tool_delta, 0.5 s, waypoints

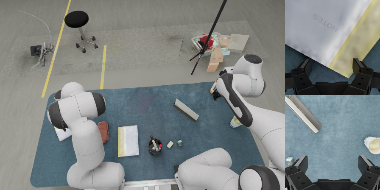R 443 858 492, 0 100 0, 100 0 9, 81. L -500 1174 540, 1 100 5, -92 -1 40, 67. Camera 1192, -2 85 52, 100 2 0

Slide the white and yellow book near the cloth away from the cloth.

R500500500500500500501 L508499501501501499501
